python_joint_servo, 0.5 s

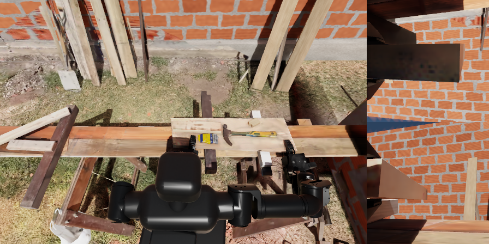R joints -30 -87 87 -72 -176 21 63, 421 -604 85, 99 12 11, 11 5 -99, 47. L joints -5 5 -70 -99 78 -63 16, 433 -56 104, 99 -10 8, -8 -4 100, 47. Camera -179 -38 1210, 55 3 -83, 2 -100 -2
right.servo_j([-0.532, -1.510, 1.526, -1.261, -3.071, 0.358, 1.104])
right.gripper.move(0.047)
left.servo_j([-0.089, 0.095, -1.219, -1.730, 1.358, -1.103, 0.279])
left.gripper.move(0.047)

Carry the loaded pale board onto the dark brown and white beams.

right.servo_j([-0.528, -1.495, 1.528, -1.229, -3.094, 0.360, 1.099])
right.gripper.move(0.000)
left.servo_j([-0.127, 0.092, -1.288, -1.690, 1.370, -1.163, 0.272])
left.gripper.move(0.005)
